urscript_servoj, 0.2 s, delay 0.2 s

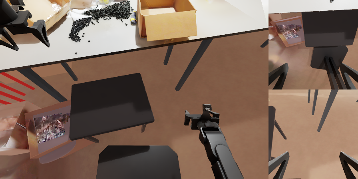R joints 22 9 -4 -95 -2 -1 18, 421 -292 -135, 82 -11 -56, -3 -99 14, 99. L joints 83 -62 -86 99 87 47 -88, 547 375 181, 0 0 -100, 17 -98 0, 100. Torso joints 60. Base. Camera 218 24 455, 50 1 -87, 0 -100 -1
servoj([0.3847, 0.1554, -0.0660, -1.6598, -0.0349, -0.0215, 0.3151]) # right
rq_move(2) # right
servoj([1.4467, -1.0773, -1.4938, 1.7192, 1.5257, 0.8148, -1.5423]) # left
rq_move(1) # left
set_torso([0.060])
set_base([0.000, 0.000, 0.0000])

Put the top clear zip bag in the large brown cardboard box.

rq_move(2) # left
set_base([0.020, 0.006, -0.0175])
